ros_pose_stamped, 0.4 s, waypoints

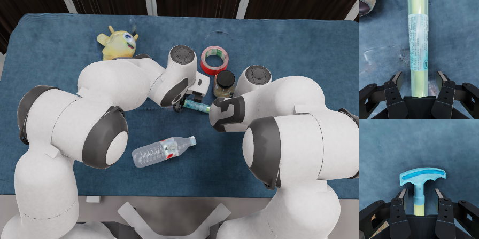R 433 -249 29, 0 1 -100, -96 29 0, 42. L 495 -47 27, 0 0 -100, -96 29 0, 56. Camera 6 -35 1173, 34 0 -94, -1 -100 0
right_pose: {position: {x: 0.4327, y: -0.2495, z: 0.0291}, orientation: {x: -0.594, y: 0.804, z: 0.001, w: 0.004}}
right_gripper: {position: 0.0421}
left_pose: {position: {x: 0.4955, y: -0.0474, z: 0.0268}, orientation: {x: 0.596, y: -0.803, z: -0.001, w: 0.002}}
left_gripper: {position: 0.0559}

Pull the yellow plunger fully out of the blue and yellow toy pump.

right_pose: {position: {x: 0.4315, y: -0.2524, z: 0.0302}, orientation: {x: -0.595, y: 0.804, z: -0.001, w: 0.002}}
right_gripper: {position: 0.0424}
left_pose: {position: {x: 0.4955, y: -0.0472, z: 0.0288}, orientation: {x: 0.596, y: -0.803, z: 0.000, w: 0.002}}
left_gripper: {position: 0.0561}
